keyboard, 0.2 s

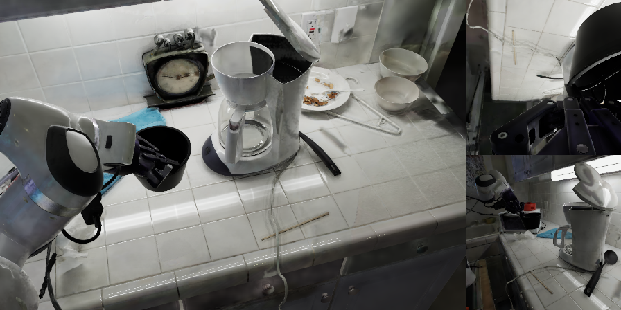R -118 659 589, 58 71 40, -53 -4 85, 3. Camera 908, 0 73 68, 100 0 0

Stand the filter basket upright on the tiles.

> a12 f21 s16 k1 e2 x3
